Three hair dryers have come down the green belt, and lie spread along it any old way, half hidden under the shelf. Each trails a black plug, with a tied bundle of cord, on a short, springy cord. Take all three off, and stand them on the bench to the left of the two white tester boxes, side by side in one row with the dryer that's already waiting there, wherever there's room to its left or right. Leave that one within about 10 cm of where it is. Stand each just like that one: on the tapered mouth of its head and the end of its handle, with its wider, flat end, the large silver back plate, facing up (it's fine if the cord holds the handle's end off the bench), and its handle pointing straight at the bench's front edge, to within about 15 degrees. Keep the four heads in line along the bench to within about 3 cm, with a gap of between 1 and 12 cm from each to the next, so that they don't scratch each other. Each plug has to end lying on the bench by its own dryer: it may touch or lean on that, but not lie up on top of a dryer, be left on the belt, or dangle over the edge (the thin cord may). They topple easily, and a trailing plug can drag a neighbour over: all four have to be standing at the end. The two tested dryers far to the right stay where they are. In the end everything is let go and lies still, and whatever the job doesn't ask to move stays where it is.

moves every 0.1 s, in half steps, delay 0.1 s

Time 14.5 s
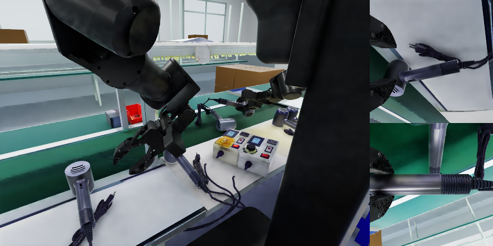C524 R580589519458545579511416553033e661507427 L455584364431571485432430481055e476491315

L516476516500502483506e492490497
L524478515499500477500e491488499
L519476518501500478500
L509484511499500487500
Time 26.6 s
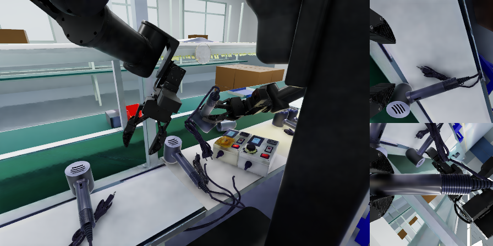C524 R514562410405501469478425563033e643517434 L464574369456589484413454483066e462478320

R470510429506484509490 L518466523504496491500e482476512
R471514427506484509490 L526456529504494488500
R471514427506486509490 L529450531504492488500
R475514432506486509490 L533448533505492486500
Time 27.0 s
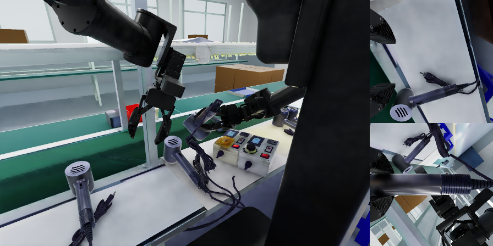C524 R509565397409497460478421557033e633520433 L470566374465592483410462478066e459475322

R477514436505486506490 L535450533503492485500
R478514445505488506490 L541452529502490484500
R482510450505490506490 L546456528503488482500e486490517
R486508458504492505490 L551462525501488481500e486490517
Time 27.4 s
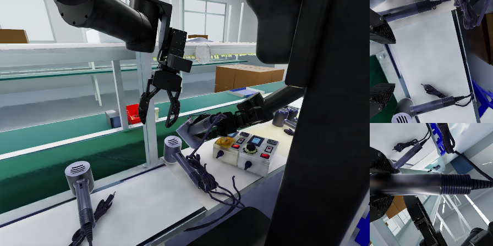C524 R505568386412495452477417551033e625522432 L480557379479596482408475470066e458474324

R487506466502494504490 L553466519498490482500
R490504476 L561472514497488480500
R494502481502496501490 L566478511497486480500
R497500488e490500510 L540488506498492489500e492496511
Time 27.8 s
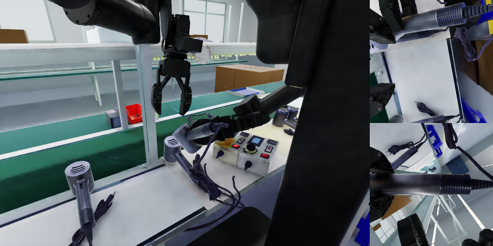C524 R504569382414494450477416549033e620523432 L492551382495598479409486462066e457475327

R497498493e493498513 L534494500497494490500e491492513
R500498493 L537496497494494488500
R500498493 L544496497495494486500
R499496494 L523498499497496493500
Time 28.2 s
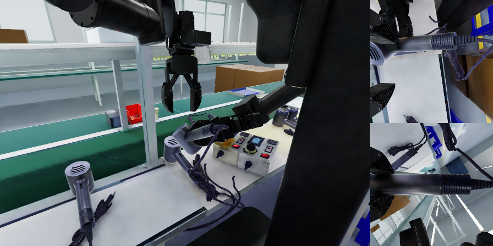C524 R503570382414494449477416548033e620523433 L500550381503597476409493458066e456475328

R498496496 L520500497496496495500e493492510
R498496496 L522502496496496495500e492492511
R498498496 L520500497496498495500
L517500497496498495500
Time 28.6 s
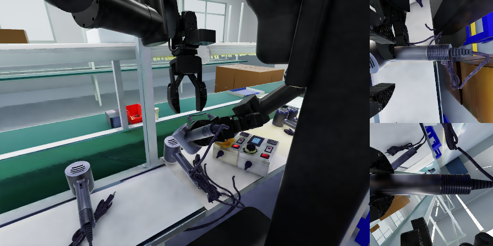C524 R503569381414494449477416548033e620523433 L504550381508596473410495456066e455476330

Re496498512 L514502498498496496500
Re498498513 L510502500e495492504
L511502495500498497500
L508502499500500497500
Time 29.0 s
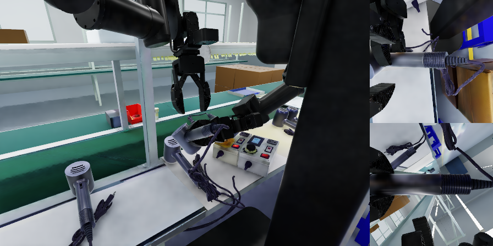C524 R503569381414494449477415548033e619523434 L506550380511596473411497454066e455476330

L508502499497498498500
L507502500
hold
Le495490504
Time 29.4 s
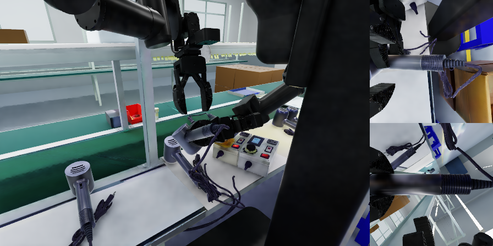C524 R503569381414494449477416549033e619523434 L508550380512595472411498454066e455476331

Le495490504
hold
hold
hold
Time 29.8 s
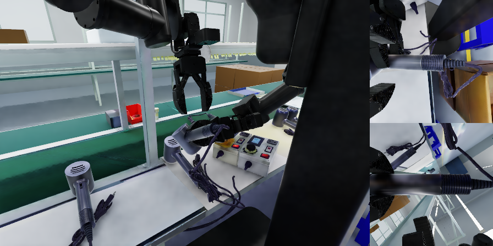C524 R503569381414494449477416549033e619523434 L508550380512595471412497453066e455475331

hold
hold
hold
hold
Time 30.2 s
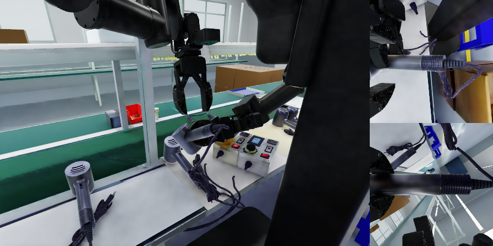C524 R503569381414494449477416549033e619523434 L508550380512595471411497454066e455475331

hold
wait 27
L502506497
L504514495
L508532486501502498496
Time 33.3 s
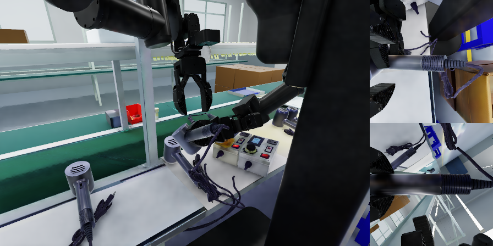C524 R503569381414494449477416549033e619523434 L508551380512595472411497454066e455476331

L512546484
L509530484
L509526487497500498494
L508530489498502499495
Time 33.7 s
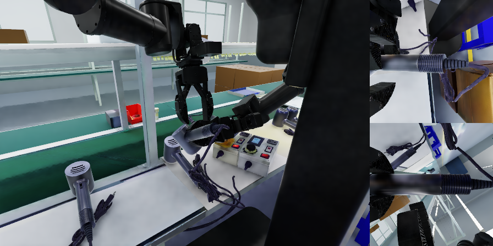C524 R503569381414494449477416549033e619523434 L509558378512595473411498454062e456477330

L509532487
L508522489e500502503
Re496498512 L507518490e498498503
Re495498514 L500516493
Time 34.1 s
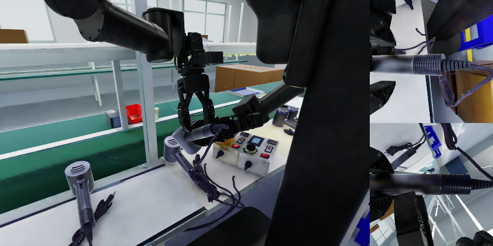C524 R503569381414494450477416549033e619523435 L510563376512595472411498455058e456479331

L501514496
L501512496
L504512495
L504510495
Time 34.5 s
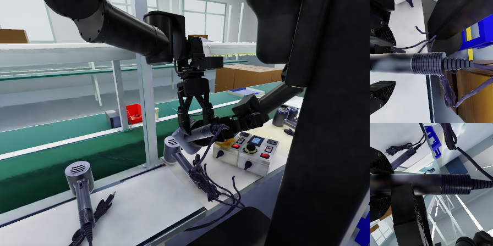C524 R503569381414494449477416548033e619522436 L510565376512595472411498455058e456479331

L504508495498500499492
L505510494498500499492
L504508495498500499460
L505504496500500497460
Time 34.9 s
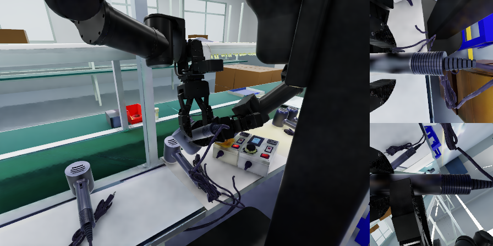C524 R503569381414494449477416549033e619522436 L510567375512595472411498455044e457479331

L504500498501500498460
L502500497500500500468
L501500498500500500468
L501500498500500500468
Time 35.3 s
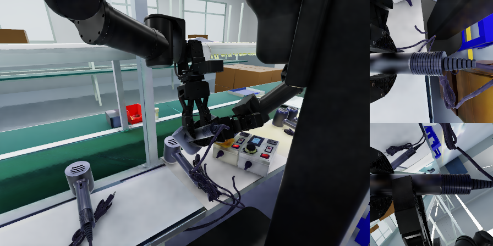C524 R503569381414494449477416549033e619522436 L510567375512595472411498455033e457479331

hold
hold
hold
hold
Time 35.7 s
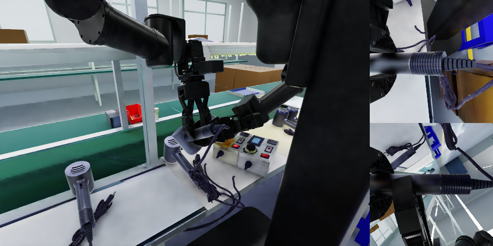C524 R503569381414494449477416549033e619522436 L511567375512595472411498455033e457479331

R499500502500500500526
R499500502500500500526
R499500502500500500524
R504504498501500498511
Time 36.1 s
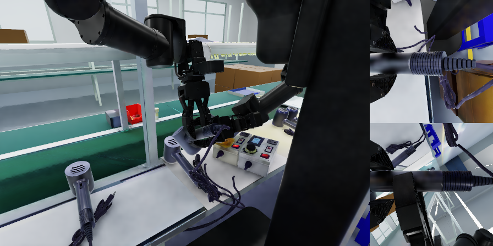C524 R503569381414493449478416549055e619522436 L511567375512595472411498455033e457479330

R504506498
R504506498
R503506500
R502504501
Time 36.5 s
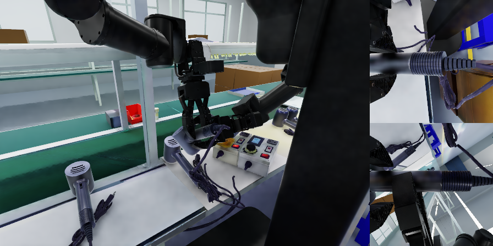C524 R503569381414493449478416549058e619522436 L511567375512595472411498455033e457479330

R508504506
R513502509
R526500519 L497500498
R537498527499504502500 L494500495497502500490
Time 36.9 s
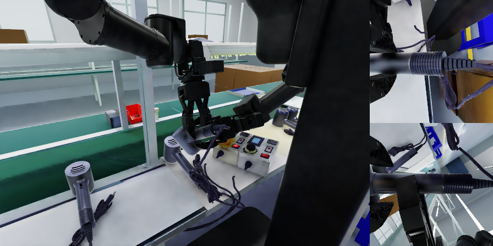C524 R506569383414494449477416548058e622522437 L511567375513595472411499455033e457479330

R547500541499508502500 L484498491496504502490
R551500546499508502500 L479500492498504503490
R549500552499510502500 L467498484496506505490
R546498553499512504500 L461498479495506506490
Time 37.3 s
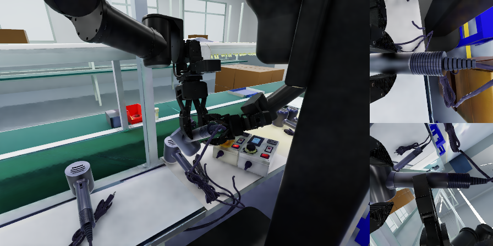C524 R515570393411493455481416550058e630520440 L507566372510595469409496458033e456477330

R545498554499516504500 L451498475494508508490
R542498558499518502500 L445496473491510509490
R541496559498518503500 L438496470491510509490
R538496560498518503500 L435496468493512510490
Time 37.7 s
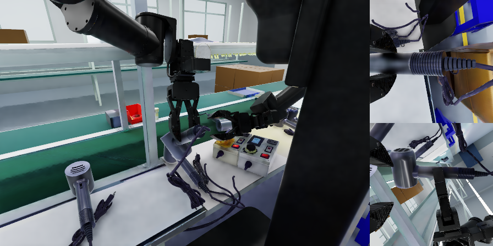C524 R524570404407490466489416553058e639517442 L497566366503593464407490465033e455473329

R536498563498520503505 L431496465492512511490
R536496563498522503505 L431496465492512511490
R533496563499522504500 L430496467490512510490
R533496563499522504500 L430496467490512510490
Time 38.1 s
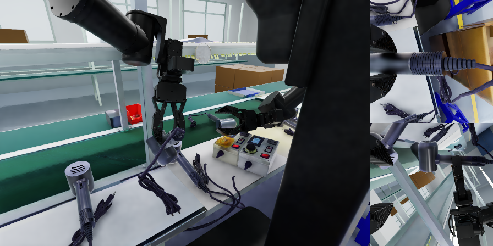C524 R531569417403487480499416554062e645514442 L484565359494591458405482474033e454468328

R531496567498524503500 L431496465493510510490
R532498565498524503500 L430496464492512511490
R530496564498524503500 L429496466492512511490
R530498568498526503500 L430498467493512510490
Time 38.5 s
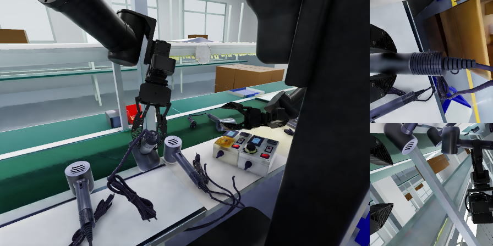C524 R537568430401485497511417555062e650512441 L472564352485588454405475484033e453464327

R530498568496526505500 L429496466492512511490
R530500568495526504500 L429494469493512513490
R530504568489526502500 L429496469493512513490
R530504568486524502500 L427494467492512511490
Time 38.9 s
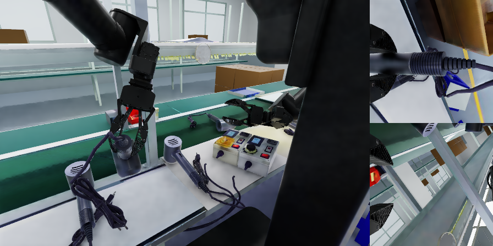C524 R543568445403482516524420555062e652511440 L458563345474584452406468494033e453461326

R527506566480524503500 L429496469492512511490
R527508569477526501500 L428494470493512513490
R523510564473524500500 L428494470495512511490
R522512558470522501500 L426494469495512511490
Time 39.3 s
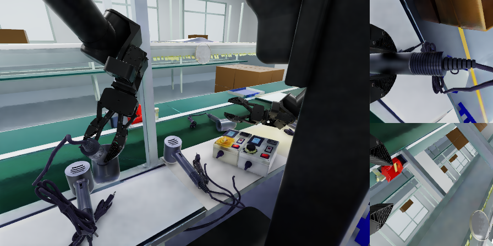C524 R548570458408486536535430562062e653511438 L445563339465580451408462504033e453459325

R521514557467520501505 L425494471493512513490
R521516552466518500505 L427494472493512513490
R519516548465518497500 L425494473493512513490
R516512543464516499500 L425492473495512514490
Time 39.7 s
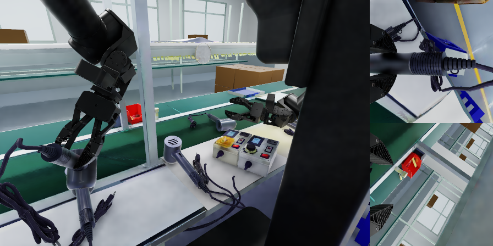C524 R553574470414498551544446572066e656509438 L431562333455575451412455513033e453456324

R512512538464514499500 L427494475495514514490
R512512538464514499500 L427494475495514514490
R509514536464512499500 L429496476496512512490
R508514533464510499500 L425494478498512513490
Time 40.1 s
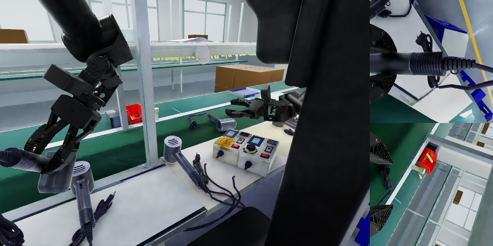C524 R555577478420514558551466579066e660506438 L417562330444570455417448522033e453454324

R508512533462510498500 L424496485498514513490
R508512530462510498500 L427496489499514514490
R505510528463510500500 L430498499502512514490
R503512527463508500500 L432496505504512515490
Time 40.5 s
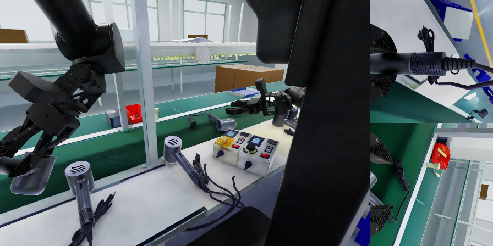C524 R557581485425532558557488581066e664502442 L403562329435565461425441529033e453453323

R503512527461508499500 L437498519509512514490
R502510528462508498500 L444502526511512513490
R499508529464506499505e510480520 L452500537513510512490
R499508529463506500505e509482519 L458502544516510512490
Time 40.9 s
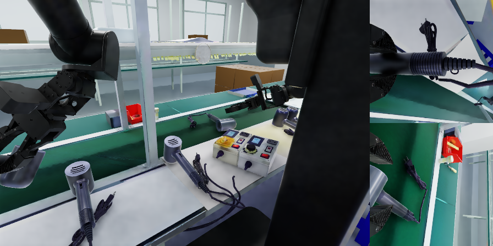C524 R559586490429549550561510578067e666497446 L392562335426562473432433529033e453453323

R502510528463506500500 L467504555521508508490
R500510527463506500500 L474506557524506508490
R501510530463506500500 L481508558527504507490
R499508529466506500500 L486508554530504507490
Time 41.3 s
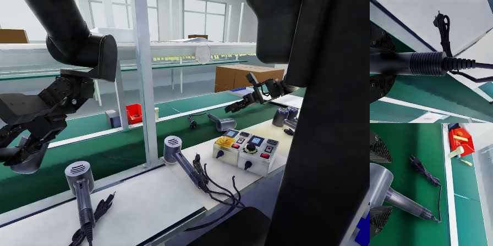C524 R560590494431562537565531569071e666494451 L388565347423562487436425519033e453453323

R499510529466506500500 L495514538530500502490
R501512530463506500500 L496514522529496501490
R501512533463506500500 L499516502527492500490
R500512534464506502500 L501520491528490498490
